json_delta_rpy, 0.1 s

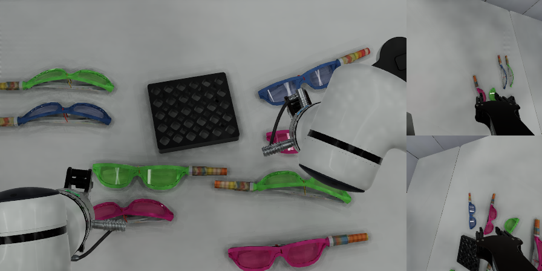R 430 -105 69, 44 -11 -89, -88 -23 -41, 44. L 367 168 69, 40 2 -92, 90 -22 39, 41. Camera 105 61 788, 42 -6 -91, -13 -99 0

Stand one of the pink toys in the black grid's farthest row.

{"right": {"position": {"x": -0.1, "y": 0.2, "z": -0.4}, "rotation": {"roll": -0.3, "pitch": 1.8, "yaw": -1.7}, "grip": 0.65}, "left": {"position": {"x": 1.4, "y": -2.4, "z": -0.6}, "rotation": {"roll": 1.4, "pitch": 3.7, "yaw": 2.6}, "grip": 0.63}}
